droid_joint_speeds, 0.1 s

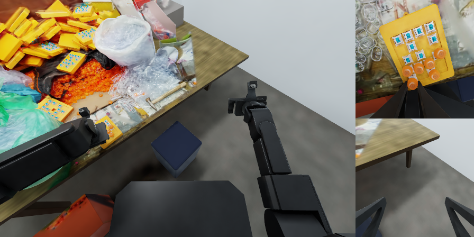R joints -6 9 1 -85 -1 0 35, 608 -272 71, 83 -9 -55, -1 -99 14, 99. L joints 16 -49 -52 108 72 69 -47, 429 318 42, 19 8 -98, 41 -91 0, 17. Torso joints 200. Base. Camera 221 27 584, 49 -2 -87, -1 -100 2

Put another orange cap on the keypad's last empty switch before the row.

[0.00, 0.00, 0.00, 0.00, 0.00, 0.00, 0.00, 0.01, -0.01, 0.01, 0.00, -0.04, 0.00, -0.04, 0.03, 0.88, 0.000, 0.000, 0.000, 0.00]
